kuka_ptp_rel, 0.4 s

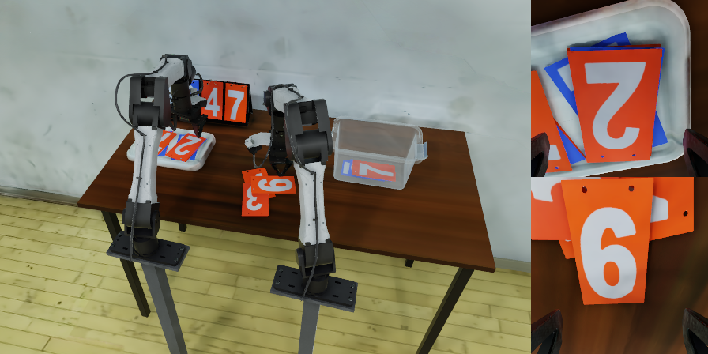R joints 27 116 96 -69 0 -80, 350 -54 88, 2 1 -100, 96 29 2, 85. L joints 8 133 121 -79 0 19, 443 293 81, -1 0 -100, -19 -98 0, 96. Camera -619 -273 943, 71 19 -68, 26 -97 0

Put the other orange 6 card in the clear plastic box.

R: PTP_REL {A1 1.41, A2 0.88, A3 -0.41, A4 0.88, A5 -0.19, A6 0.81}
R: GRIP(86.3)
L: GRIP(96.8)
